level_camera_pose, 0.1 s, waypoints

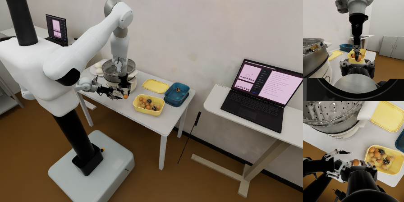R -200 789 929, 0 100 0, 100 0 -6, 40. L -228 789 929, 95 31 -4, -4 -1 -100, 86. Camera 913, 0 68 74, 100 0 0
R450697482500600500600500494040 L443697482595531496496499400086

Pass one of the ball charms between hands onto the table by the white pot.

R447698482500600500600500495024 L446698483595531497497500400086
